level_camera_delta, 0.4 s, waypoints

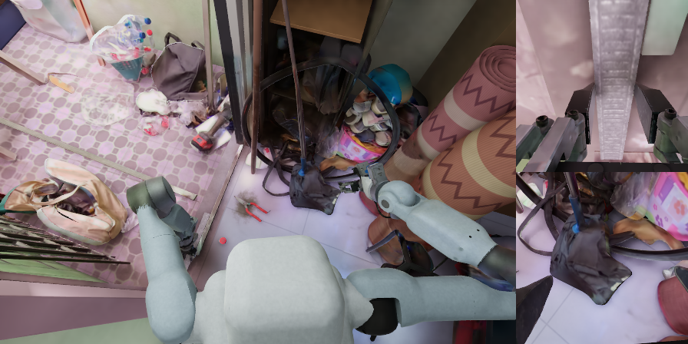R 332 1072 424, -17 83 53, 94 -3 35, 101. L -356 1440 168, -12 93 -34, 95 0 -32, 32. Camera 1514, -2 92 39, 100 2 0

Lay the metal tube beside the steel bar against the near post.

L496500493501501500468
